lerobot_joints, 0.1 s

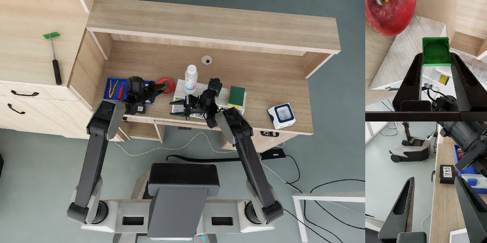R joints 25 155 -87 -60 67 -15, 426 27 137, -3 100 -3, 100 3 0, 45. L joints -17 150 -94 -31 -28 -76, 550 74 105, 57 -68 -45, 37 -28 89, 30. Camera 54 -10 1018, 33 -1 -94, 0 -100 1
{"right_j1.pos": 24.9, "right_j2.pos": 155.1, "right_j3.pos": -87.4, "right_j4.pos": -60.2, "right_j5.pos": 67.3, "right_j6.pos": -15.2, "right_grip.pos": 43, "left_j1.pos": -16.9, "left_j2.pos": 150.4, "left_j3.pos": -93.8, "left_j4.pos": -30.7, "left_j5.pos": -27.6, "left_j6.pos": -76.4, "left_grip.pos": 29}

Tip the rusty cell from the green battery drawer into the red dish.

{"right_j1.pos": 24.9, "right_j2.pos": 155.1, "right_j3.pos": -87.4, "right_j4.pos": -60.2, "right_j5.pos": 67.3, "right_j6.pos": -15.2, "right_grip.pos": 43, "left_j1.pos": -15.8, "left_j2.pos": 149.5, "left_j3.pos": -88.4, "left_j4.pos": -36.7, "left_j5.pos": -31.1, "left_j6.pos": -67.8, "left_grip.pos": 0}
